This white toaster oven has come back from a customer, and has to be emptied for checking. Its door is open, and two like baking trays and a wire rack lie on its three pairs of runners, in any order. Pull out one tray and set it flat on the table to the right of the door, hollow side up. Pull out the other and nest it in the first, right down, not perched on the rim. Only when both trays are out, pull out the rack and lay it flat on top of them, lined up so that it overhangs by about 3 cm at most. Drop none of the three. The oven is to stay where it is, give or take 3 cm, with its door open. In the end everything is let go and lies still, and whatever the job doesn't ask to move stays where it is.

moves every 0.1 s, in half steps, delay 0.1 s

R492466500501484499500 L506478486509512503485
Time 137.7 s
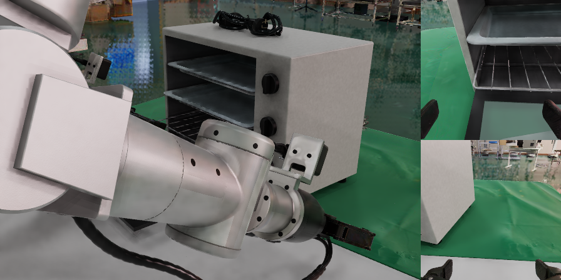C522 R551607418551553568580501439119e467522312 L470597516565545561434495575120e366527419

R483430503501468496500 L511456474517526508485
R480418500501460493500 L508446474520528508472e479484487
R479420502501460496500 L508446474523530508479
R483428497501462496500 L508450474521528507472
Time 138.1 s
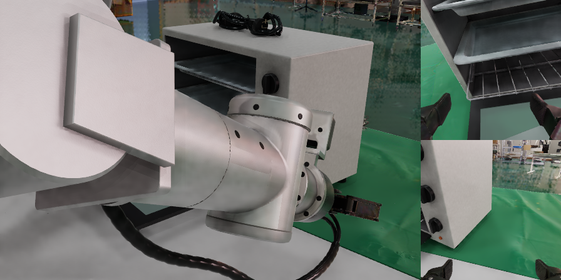C522 R547595419536551578591500458119e476516304 L472589510573542554449482584097e364525417

R486432500501462496500 L507452476523526505481
R484442499501462499500 L508454477524528507472
R490444499501462499500 L508458480523526505480
R493452499501462499500 L510458482526526505471
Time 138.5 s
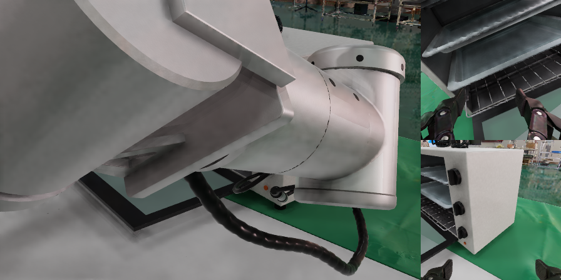C522 R542582419513549586599500485119e488509298 L474580505581537545467466588066e362523415

R494456500500462497500 L510462482526526505480
R496458501500462500500 L510464484527526507474
R496458501500462500500 L510466487527526507483
R496460501501462499500 L514466489527524507486
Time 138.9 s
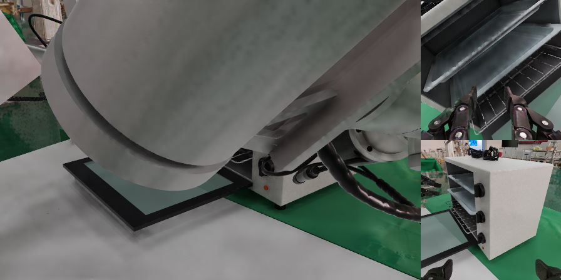C522 R539573419489549587599501512119e503505300 L476573501587534535486449585035e360522418

R494458503503462500500 L514468491528522508494
R497456503503462500500 L517468491530522510500
R497452503504462499500 L517470494530522510500
R504470504503478497500 L520472494530522510500
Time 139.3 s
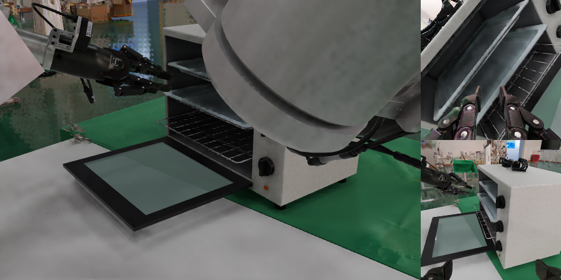C522 R535565418465547581592501540119e517504308 L479567498590534527503433574026e358521423

R509488506 L518474496530520512500
L521476496531520514500
L524476496530520515500
L524478498527516515500
